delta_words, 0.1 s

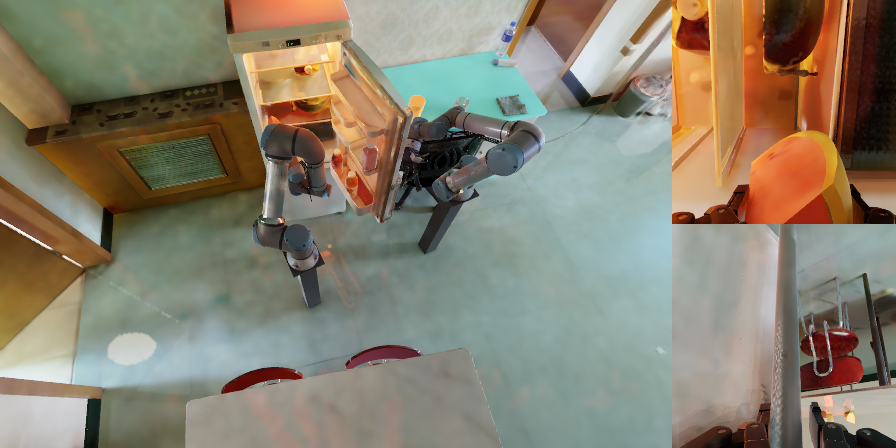R 298 1400 956, -32 50 -80, 93 -1 -38, 33. L -303 1417 1275, -39 11 92, 4 99 -10, 76. Camera 1579, 0 88 47, 100 0 0

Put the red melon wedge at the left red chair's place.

R right 0 open 1 L up 3 near 5 tipaway 0 close 1
